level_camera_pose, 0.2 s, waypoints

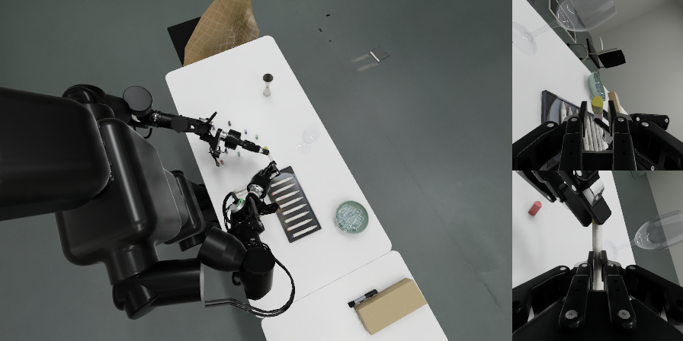R 65 890 273, 40 51 76, 71 -70 9, 11. L 37 878 323, 94 13 -32, -1 -91 -40, 27. Camera 1012, 0 96 27, 100 0 0
R516722318540551576571430509011 L509719331594513468499409460027

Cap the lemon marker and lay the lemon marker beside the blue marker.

R513724315539553575570430513004 L505719333594513468499409459030
